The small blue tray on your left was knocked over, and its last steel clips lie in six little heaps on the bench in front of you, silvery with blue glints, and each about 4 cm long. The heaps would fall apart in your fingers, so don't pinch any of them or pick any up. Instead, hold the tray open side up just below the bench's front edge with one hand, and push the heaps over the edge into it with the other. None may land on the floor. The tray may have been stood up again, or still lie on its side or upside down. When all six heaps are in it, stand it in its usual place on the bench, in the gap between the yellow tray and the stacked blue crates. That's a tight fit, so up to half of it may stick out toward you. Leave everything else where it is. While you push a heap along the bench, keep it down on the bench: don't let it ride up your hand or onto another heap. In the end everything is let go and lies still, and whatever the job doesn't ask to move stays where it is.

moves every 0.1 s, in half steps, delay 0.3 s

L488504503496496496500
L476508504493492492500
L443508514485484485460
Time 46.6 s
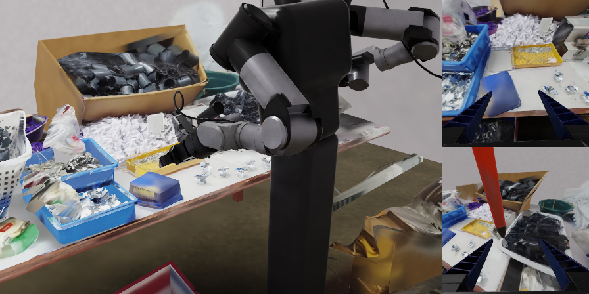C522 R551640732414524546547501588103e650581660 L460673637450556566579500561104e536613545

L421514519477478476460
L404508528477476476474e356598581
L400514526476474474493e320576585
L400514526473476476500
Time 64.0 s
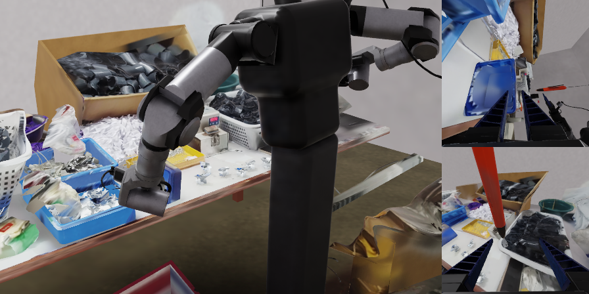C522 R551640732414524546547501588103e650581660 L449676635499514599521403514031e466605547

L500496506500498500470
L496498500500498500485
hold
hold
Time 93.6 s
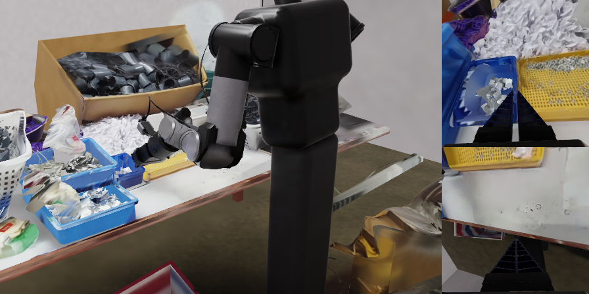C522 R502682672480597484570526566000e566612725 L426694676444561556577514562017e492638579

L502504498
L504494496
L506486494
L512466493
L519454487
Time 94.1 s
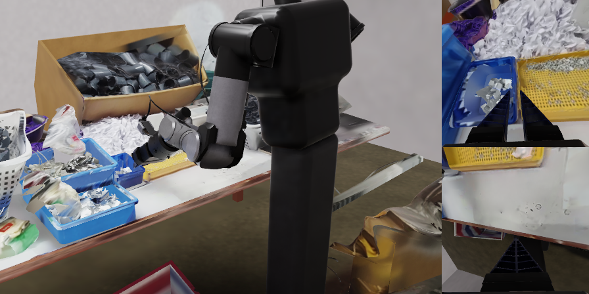C522 R502682672480597484570526566000e566612725 L426694676444561556577514562024e492638579

L529446480
L538448468
L547456457e521488447
L551462451e530484442
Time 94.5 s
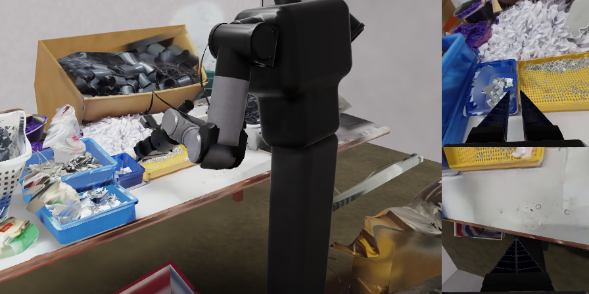C522 R502682672480597484570526566000e566612725 L429687673444561556577514562024e493637575

L541474463
L526482476
L511492487
L504498494
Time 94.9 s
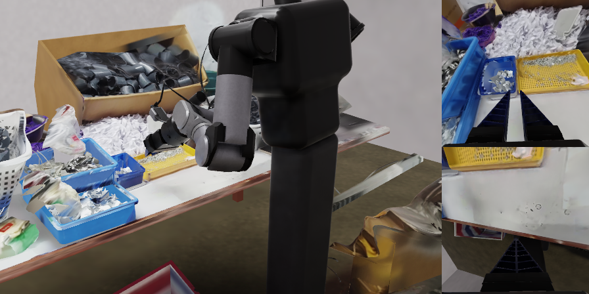C522 R502682672480597484570526566000e566612725 L438678665444561556577514562024e498635565

hold
hold
hold
hold
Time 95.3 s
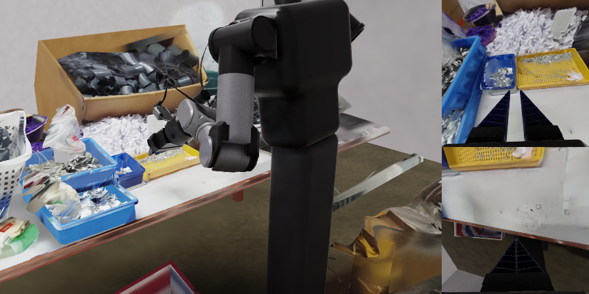C522 R502682672480597484570526566000e566612725 L441677662444561556577514562024e500634562

hold
hold
hold
hold
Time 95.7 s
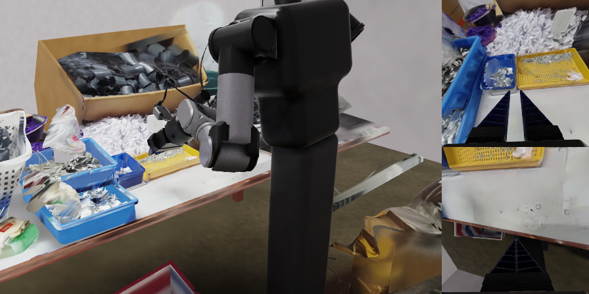C522 R502682672480597484570526566000e566612725 L441677662444561556577514562024e500634562

hold
hold
hold
hold
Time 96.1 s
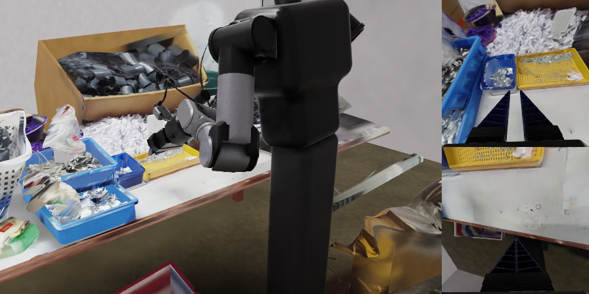C522 R502682672480597484570526566000e566612725 L441677662444561556577514562024e500634562

hold
hold
hold
hold
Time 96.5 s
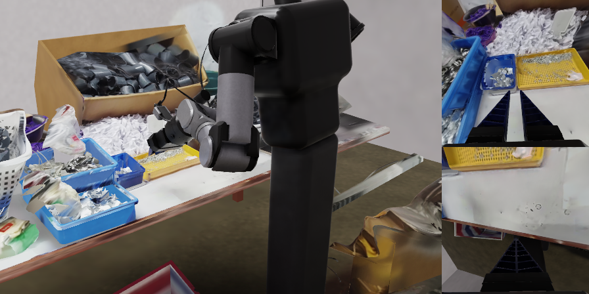C522 R502682672480597484570526566000e566612725 L441677662444561556577514562024e500634562

done
